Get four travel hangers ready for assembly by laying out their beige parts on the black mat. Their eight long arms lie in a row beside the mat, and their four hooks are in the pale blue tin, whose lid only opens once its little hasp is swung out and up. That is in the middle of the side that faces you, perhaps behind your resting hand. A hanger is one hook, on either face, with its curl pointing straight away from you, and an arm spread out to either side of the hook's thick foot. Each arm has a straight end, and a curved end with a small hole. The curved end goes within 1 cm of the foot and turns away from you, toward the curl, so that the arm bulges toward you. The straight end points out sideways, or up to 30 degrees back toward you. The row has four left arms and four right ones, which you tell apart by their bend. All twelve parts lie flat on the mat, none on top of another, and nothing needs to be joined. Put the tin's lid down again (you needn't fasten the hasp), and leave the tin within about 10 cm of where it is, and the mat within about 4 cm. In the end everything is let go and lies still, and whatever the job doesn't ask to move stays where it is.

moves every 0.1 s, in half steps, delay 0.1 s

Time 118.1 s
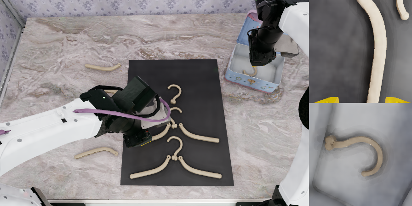C564 R578650364514597520494521402020 L486661307526596512535502406031

R511520510500532507500 L415500474498526532500
R506524506497528507500 L404508472498528536500
R501522506497520507500 L414508473498524532500
R502522499496514505500 L402514468498526536500
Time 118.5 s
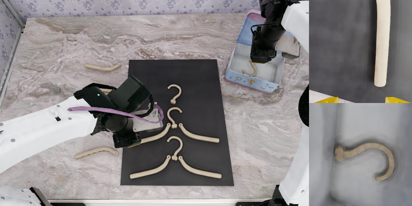C564 R580650367515597522479524405020 L478661306516598511524507403031

R500520496495508503500 L392518464499528540500
R499518494495506503500 L384526462496528544500
R497520495494504501500 L386532461494528548500
R497520495494504501500 L408532464490522541500
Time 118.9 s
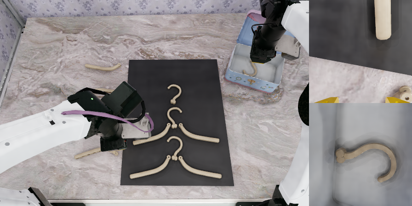C564 R580651367514597521476525406020 L468664304502599511512511401031

R497518495494502501500 L428530466487518533500
R499528494491502501500 L445520470487512524500
R498534492491500501500 L452520471486508520500
R499544491487500501500 L456516470487506517500
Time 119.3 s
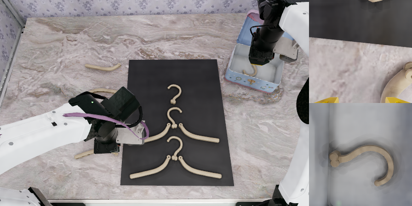C564 R580654367514597519474522406020 L463666304493599512504512401031

R498546489487500501500 L456516470486504515500
R498546489487500501500 L458516469486502515500
R499536491488500500500 L458516469486502515500
R499528491490500499500 L465512472488502514500
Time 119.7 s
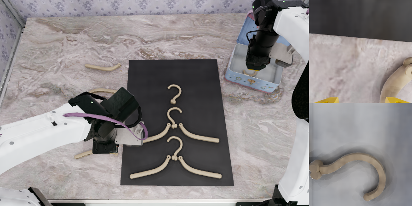C564 R580661366514598513474516405020 L461667303491599511503511401031

R500520493493498500500 L477506481492502510500
R500516493 L488502491496502505500
R500514493495498499500 L495500496
R500518493493498500500
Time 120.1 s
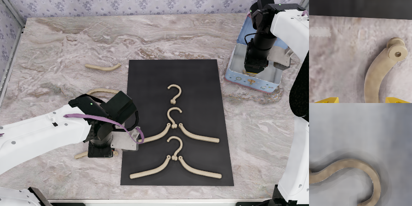C564 R580664366514599510474513404020 L457668300486599506502507400031

R500524493493498500500
R500520493493498500500
R500510496
R500502496
